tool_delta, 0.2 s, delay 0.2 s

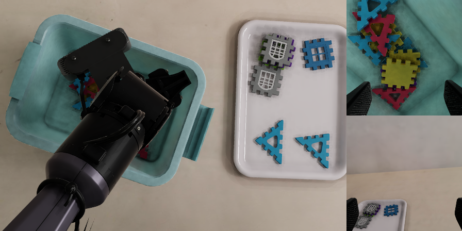R 381 504 -90, -7 12 99, 99 12 6, 100. L -18 644 45, -3 100 8, 87 -2 49, 75. Camera 729, 7 100 5, 100 -7 0

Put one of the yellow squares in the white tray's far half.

R500500500 L504493516502500499501
